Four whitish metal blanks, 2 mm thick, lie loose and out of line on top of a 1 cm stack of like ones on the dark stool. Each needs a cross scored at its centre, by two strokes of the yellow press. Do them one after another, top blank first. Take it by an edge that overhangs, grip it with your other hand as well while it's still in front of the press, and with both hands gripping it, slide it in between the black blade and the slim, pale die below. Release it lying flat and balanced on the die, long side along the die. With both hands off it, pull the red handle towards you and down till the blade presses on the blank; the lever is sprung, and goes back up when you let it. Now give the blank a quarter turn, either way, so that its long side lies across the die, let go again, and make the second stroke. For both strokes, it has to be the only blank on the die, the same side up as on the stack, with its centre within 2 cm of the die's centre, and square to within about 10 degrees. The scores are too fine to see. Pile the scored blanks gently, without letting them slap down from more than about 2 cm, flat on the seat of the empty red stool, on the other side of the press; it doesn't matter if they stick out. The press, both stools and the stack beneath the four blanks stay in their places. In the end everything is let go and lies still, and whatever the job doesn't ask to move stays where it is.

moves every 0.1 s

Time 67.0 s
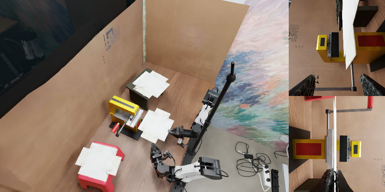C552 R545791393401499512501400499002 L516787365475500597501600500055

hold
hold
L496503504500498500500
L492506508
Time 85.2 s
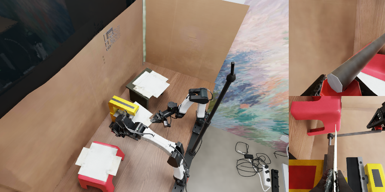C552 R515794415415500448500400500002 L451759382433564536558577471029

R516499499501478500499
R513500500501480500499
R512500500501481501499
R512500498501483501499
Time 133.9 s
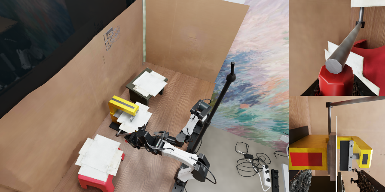C552 R519794389406500534500400500054 L474769369424550541546586479029

L525544488499499501500
L527548487498499500500
L520540490497500498500
L518541492498500498500
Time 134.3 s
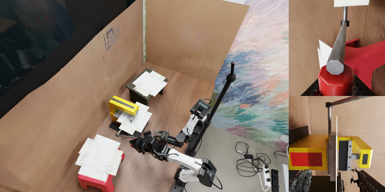C552 R519794389406500534500400500054 L481778365421546541542589481029

L517544492499500500500
L519550491498500499500
L517553492497500498500
L515553494497500498500
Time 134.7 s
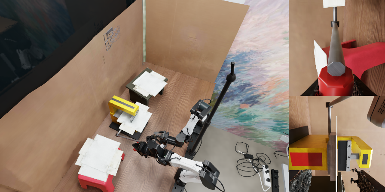C552 R519794389406500534500400500054 L485788363420541543537591483029

L511543495497499497500
L510542494496499495500
L509539495496499496500
L509543495496499495500
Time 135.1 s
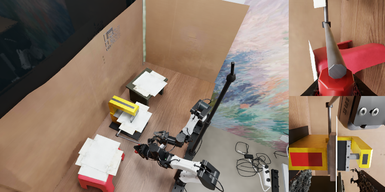C552 R519794389406500534500400500054 L487794363418537544534593485029

L510545494495499494500
L511549493494500491500
L512549493493500489500
L513552493492500488500
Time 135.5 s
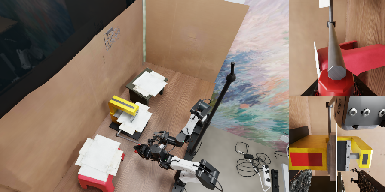C552 R519794389406500534500400500054 L486794363416532545529595487029

L513554493492500487500
L514557492492500487500
L514557492492499487500
L515560492491499486500
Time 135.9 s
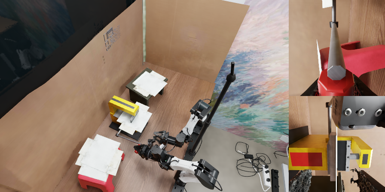C552 R519794389406500534500400500054 L486794363415528545526596489029

L516562491491499485500
L516562491490500484500
L516562491490500483500
L516562491490500482500
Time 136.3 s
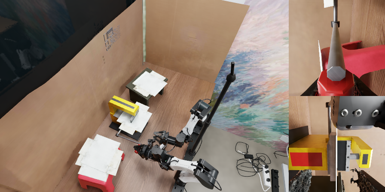C552 R519794389406500534500400500054 L486794363415526545524597490029

L516562491490500482500
L516562491490500482500
L516562491490500482500
L516562491490500482500
L516562491490500482500
L514553492490500482500
L513544493490500482500
L509529495490500483500
L506515497492500485500
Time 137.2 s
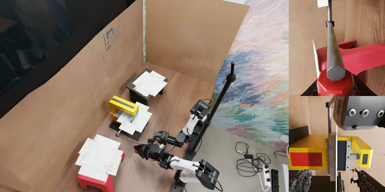C552 R519794389406500534500400500054 L486794363417535543532594485029

L504511498493500487500
L501498500496500491500
L497485501498500494500
L492475504499500495500
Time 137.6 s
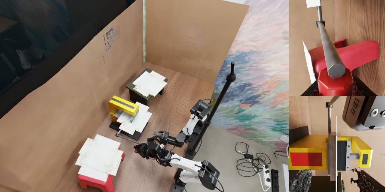C552 R519794389406500534500400500054 L487793363421547541541588478029

L487466508500501497500
R494500501500503501500 L482465511500501496500
R488499502500506501500 L479471511499500494500
R483499502499509501500 L478474510498500494500
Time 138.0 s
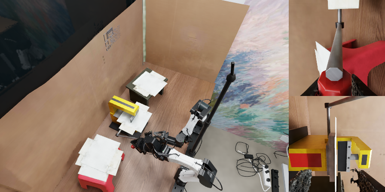C552 R518793388406499535501400500054 L482779366423549541543587477029

R472501502499514500500 L475476511498500494500
R463503505500518499500 L472478513498500494500
R464503507499518501500 L473482512499500494500
R463503506498519502500 L474487511499500494500
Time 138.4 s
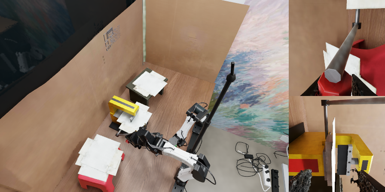C552 R507792387412500547500400499054 L474769371425553540547585475029

R461505503499519501500 L475490510498500494500
R461505503498519501500 L476491510498499494500
R462504504498518501500 L472491512498499494500
R462504505497517503500 L467489514498499494500
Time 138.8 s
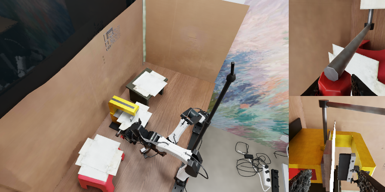C552 R494792385421500561498400498054 L466762375427557538550582473029

R466504506497515504500 L468493513498499494500
R467507515498512502500 L467497513498499494500
R466508523499510501500 L465498514498499493500
R474508521498507502500 L473501510499499495500
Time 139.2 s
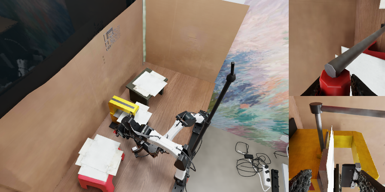C552 R483791389427500569500400500054 L456757380430561537554579472029

R480509520499505501480 L479505507499499496500
R482510517500503500480 L484507504499499495500
R486510510500501500460 L485508503499499496500
R489510505500500499465 L489509501500499497500
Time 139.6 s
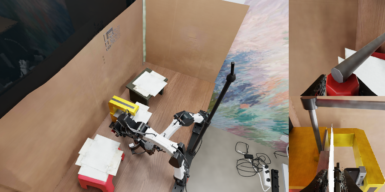C552 R480792393430500571501400500008 L452757382431563536556578471029

R492510503500500500485 L492508499
R493506503 L493507499
R498502500501496500500 L493507498
R502502497501492500500 L493508498
